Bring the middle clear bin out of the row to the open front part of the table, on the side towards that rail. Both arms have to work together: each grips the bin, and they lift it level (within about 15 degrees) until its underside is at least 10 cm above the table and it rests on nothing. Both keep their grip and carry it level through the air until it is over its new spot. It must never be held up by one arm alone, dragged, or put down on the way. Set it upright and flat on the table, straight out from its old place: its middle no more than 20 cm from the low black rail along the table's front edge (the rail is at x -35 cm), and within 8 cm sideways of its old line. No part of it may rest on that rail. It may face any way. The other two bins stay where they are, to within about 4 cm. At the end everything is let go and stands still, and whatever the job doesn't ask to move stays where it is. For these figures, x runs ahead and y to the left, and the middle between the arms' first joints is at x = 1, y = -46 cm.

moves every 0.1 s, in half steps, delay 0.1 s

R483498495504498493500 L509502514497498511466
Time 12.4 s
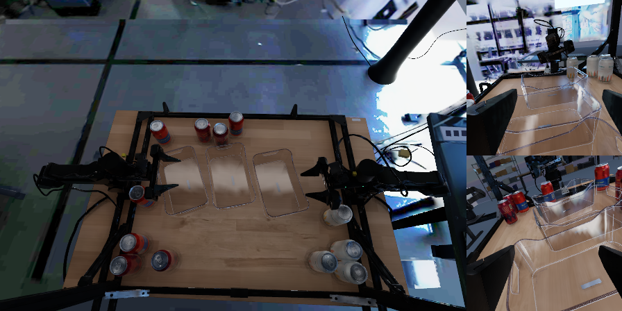C566 R559692305402519494500530595080 L453681312600500499499508400080

R466498492508496486500 L519502527495496523466
R446494486514492477500 L529502542492496534477
R435494484517490472500 L536506549491496541495
R429496481517490469500 L539510555489494545500
R429500481517490469500 L537512553491494547500
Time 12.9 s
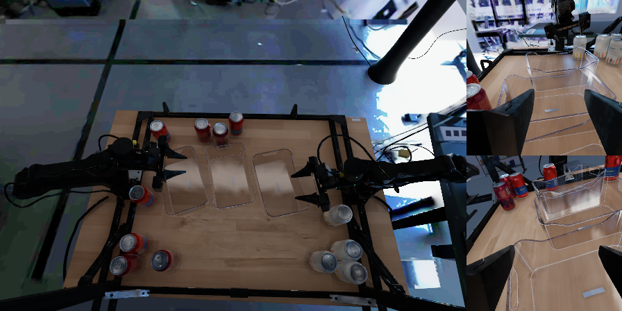C566 R546691302409540491498520598080 L460682322596529502501501400046

R429502481519490469500 L537516556491494547500
R429502481519490469500 L537518556491494547500
R429504481518490470500 L536516555491494547500
R429508484517490469500 L537518553491494547500
R430510482517490469500 L536522555491494547500
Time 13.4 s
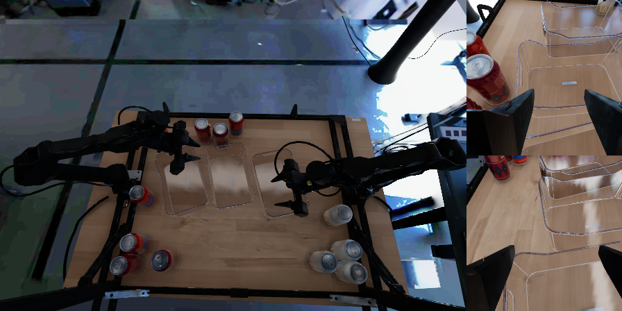C566 R529692297424565491493506600080 L470688336574567502508494400046

R430510482517490469500 L535524556491494547500
R430512482518490470500 L536524555491492547500
R430512482519490469500 L536526555491492547500
R443514487515490473500 L530522546492494540500
R455510489512492479500 L522518538495496531500
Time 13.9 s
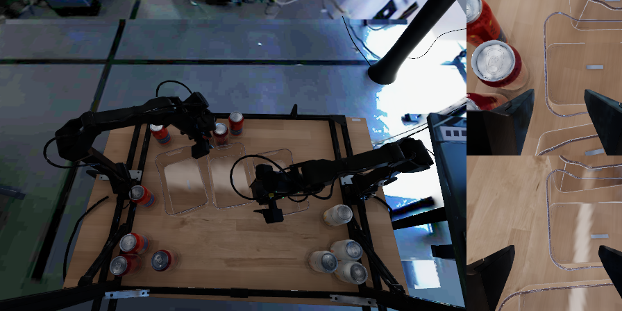C566 R512695293445583496484494598080 L478694349542591499517491402046

R477508495507496487500 L512510520497498517500
R493504499 L504504507
hold
hold
hold
R497510500500500500460 L499506499500500500474
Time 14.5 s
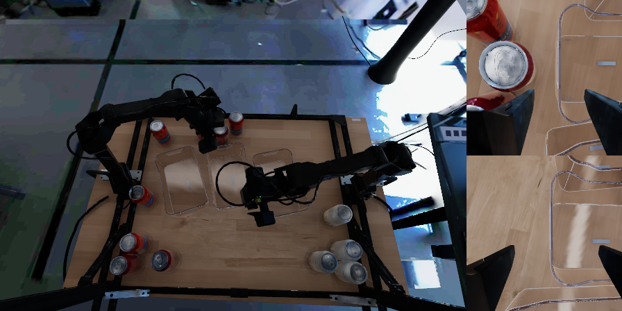C566 R509696292449586497481492598080 L480696352536593498518491402046

R496518499500500500460 L497510497500500500474
R490530496500500500465 L500522497500500500483
R484540496500500500484 L506530497
R475550497500500500494 L518546498
R469556498 L530554498
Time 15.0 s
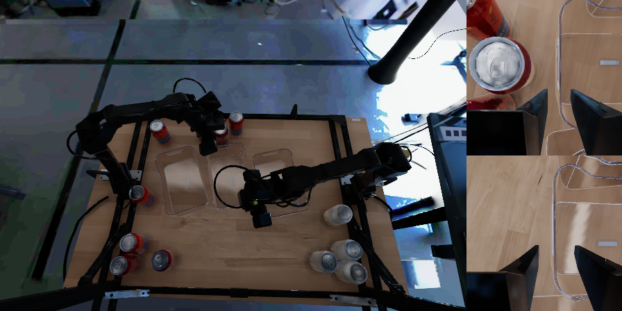C566 R506704292449586497481492598032 L481702351536593498518491402020

R472548497 L530548498
R477538500 L523538500
R483524500 L514526500
R489518500 L510518498
R494508500 L506508500
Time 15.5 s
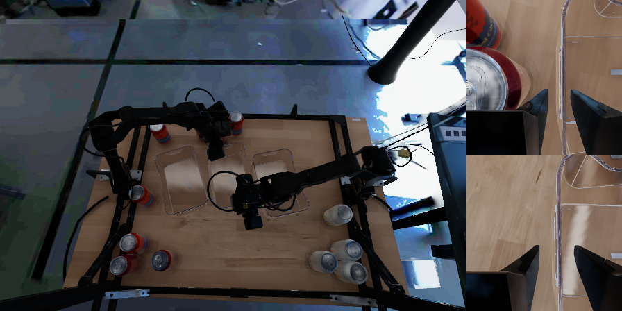C566 R501713292449586497482492598032 L486711351536593498518491402020

hold
hold
hold
R500500500500500500490 L500500497500500500490
R500500500500500500490 L500500500500500500490
R500500500500500500481 L500500500500500500487
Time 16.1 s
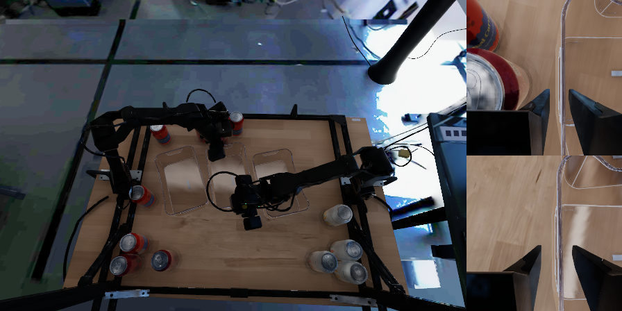C566 R501713292449586497482492598024 L486711351535594498518491402012

R500500500500500500484 L500500500500500500490
R500500500500500500487 L500500500500500500494
R501500499500500500492
hold
hold
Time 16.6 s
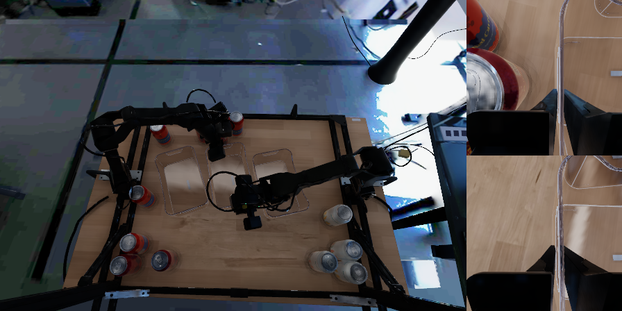C566 R501713292449586497482492598004 L486711351535593498518491402004

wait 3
R500484500 L500484500
R500466500 L500468500
R499436499 L500436500
R499414499 L500414500
R499398501 L501398501
R499396501 L501396501
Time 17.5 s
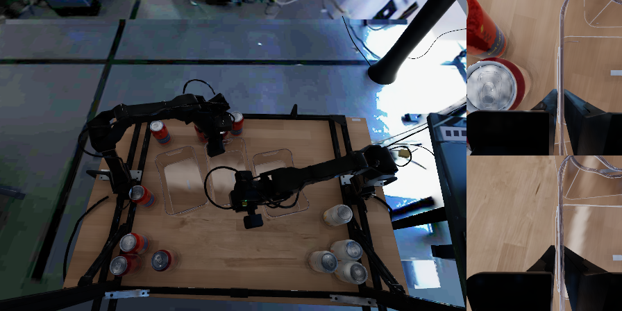C566 R501698292450586497482492598004 L486696351535594498517491402004

R499406499 L503406500
R499418499 L501420501
R499454499 L501454501
R497484500 L500484500
hold
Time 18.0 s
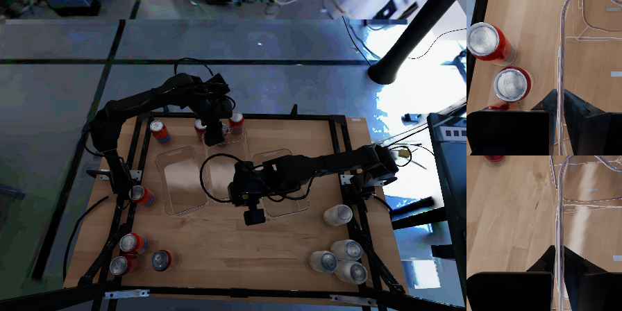C566 R500683292450586498482492598004 L487680351535594498517491402004

hold
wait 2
R503498477 L504500479
R508500455 L508502457
R512504425 L512504425
R513504409 L513506409
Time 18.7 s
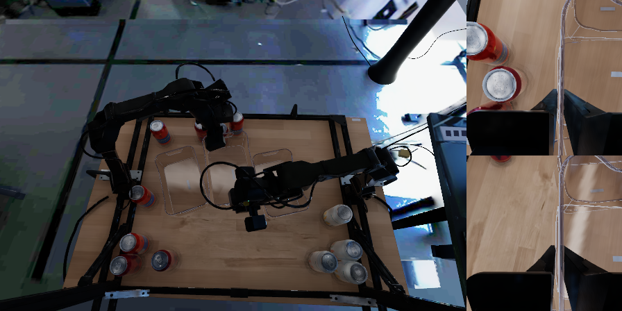C566 R501683284449586497482492598004 L488681343535594498517491402004

R513504401 L514506402
R513504401 L516504401
R516502401 L516504401
R516504401 L514504399
R514502402 L513506401
